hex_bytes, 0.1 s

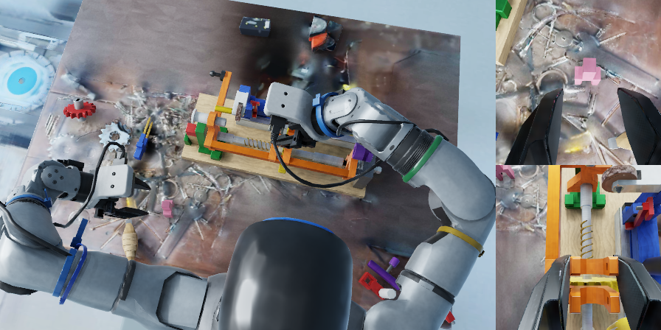R 51 717 294, -59 79 14, 23 0 97, 32. L -182 785 193, 72 70 -2, -1 -1 -100, 41. Camera 859, 0 95 31, 100 0 0

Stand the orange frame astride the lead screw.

8067FF803803807801CA2800800800800800800801
